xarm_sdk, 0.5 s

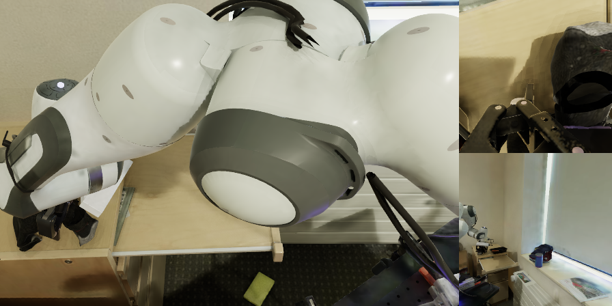R 603 426 20, 6 26 -96, -70 70 15, 72. Camera 48 376 741, 56 -35 -75, -53 -85 0
arm.set_servo_cartesian([602.9, 426.3, 20.5, 171.2, 13.0, -137.2])
arm.set_gripper_position(697)

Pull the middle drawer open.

arm.set_servo_cartesian([603.1, 421.9, 55.0, 171.1, 13.4, -136.8])
arm.set_gripper_position(694)
